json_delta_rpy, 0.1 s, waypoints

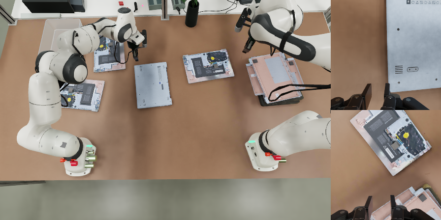R 453 -406 343, 0 0 -100, 87 -48 0, 31. L 601 206 56, -20 -1 -98, -98 -8 20, 25. Camera -151 20 1221, 31 0 -95, -3 -100 -1

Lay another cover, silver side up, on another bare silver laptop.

{"right": {"position": {"x": 0.7, "y": 0.0, "z": 0.4}, "rotation": {"roll": 0.1, "pitch": -0.4, "yaw": 0.8}}, "left": {"position": {"x": -20.6, "y": -19.4, "z": 70.0}, "rotation": {"roll": -0.6, "pitch": 0.4, "yaw": 0.3}, "grip": 0.72}}
